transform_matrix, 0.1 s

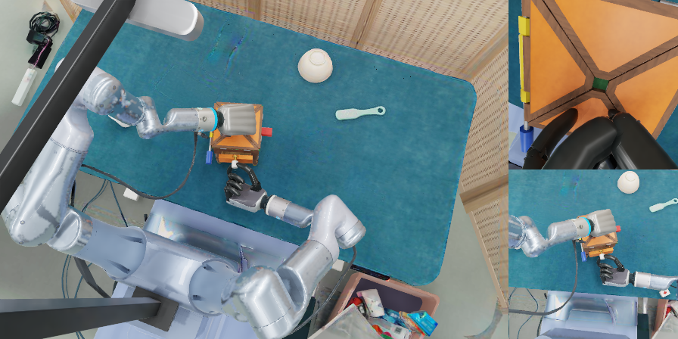R 323 -22 135, 82 51 24, -21 68 -70, 17, tips -19 92 113, -40 106 142, -39 76 93, -50 75 74, -64 75 60. L 399 0 171, -14 5 -99, 47 -87 -11, 28, tips 11 94 121, 34 115 148, 30 72 85, 43 78 70, 57 75 56. Camera 7 -193 1224, 28 10 -95, 34 -94 0
right matrix: 0.524 -0.214 0.825 0.323 -0.527 0.680 0.511 -0.022 -0.669 -0.702 0.243 0.135; gripper: 0.017; thumb: -0.019 0.092 0.113; index: -0.040 0.106 0.142; middle: -0.039 0.076 0.093; ring: -0.050 0.075 0.074; little: -0.064 0.075 0.060
left matrix: 0.869 0.474 -0.140 0.399 0.485 -0.873 0.052 0.000 -0.098 -0.113 -0.989 0.171; gripper: 0.028; thumb: 0.011 0.094 0.121; index: 0.034 0.115 0.148; middle: 0.030 0.072 0.085; ring: 0.043 0.078 0.070; little: 0.057 0.075 0.056

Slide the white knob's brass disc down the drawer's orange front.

right matrix: 0.525 -0.214 0.824 0.324 -0.525 0.681 0.511 -0.022 -0.670 -0.701 0.245 0.129; gripper: 0.000
left matrix: 0.869 0.475 -0.139 0.399 0.486 -0.873 0.053 0.000 -0.096 -0.113 -0.989 0.171; gripper: 0.032; ring: 0.043 0.079 0.070
